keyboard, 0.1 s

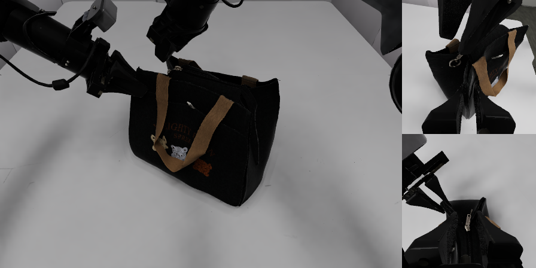R -54 220 423, -43 85 30, 56 0 83, 32. L -109 276 394, 75 65 12, 18 -4 -98, 14. Camera 443, 0 71 71, 100 0 0

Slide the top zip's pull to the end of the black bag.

R> d1 f1 x2 L> x14
